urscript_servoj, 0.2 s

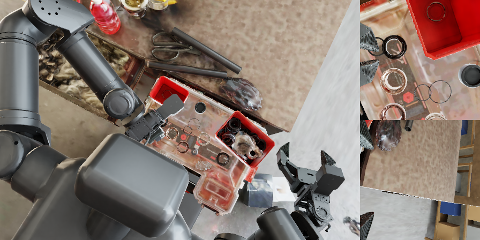R joints 19 -8 -28 -153 17 71 58, 378 -342 183, 78 21 -58, 27 -96 2, 95. L joints 91 144 49 -137 136 -3 66, 204 72 24, 10 -4 -99, -37 -93 0, 15. Camera 148 -50 1061, 12 7 -99, 50 -87 0
servoj([0.3255, -0.1461, -0.4873, -2.6653, 0.2946, 1.2403, 1.0095]) # right
rq_move(0) # right
servoj([1.5876, 2.5100, 0.8605, -2.3949, 2.3750, -0.0438, 1.1585]) # left
rq_move(215) # left

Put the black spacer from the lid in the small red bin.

servoj([1.5977, 2.5151, 0.8548, -2.3845, 2.3656, -0.0481, 1.1546]) # left
rq_move(212) # left
